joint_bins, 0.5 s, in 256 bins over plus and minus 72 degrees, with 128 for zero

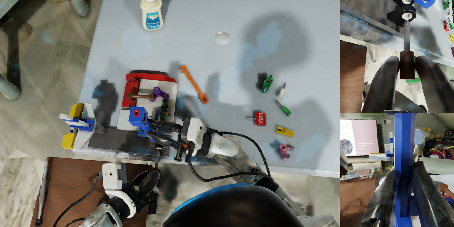R joints -16 -14 15 -8 17 0 36, 283 20 112, 54 84 10, 84 -54 0, 19. L joints -3 26 5 -33 -82 67 11, 202 46 42, 43 -74 -51, -29 -65 70, 16. Camera 111 33 661, 33 -11 -94, -32 -95 0

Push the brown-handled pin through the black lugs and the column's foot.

128 128 128 128 128 128 129 0 128 128 128 128 128 128 128 0
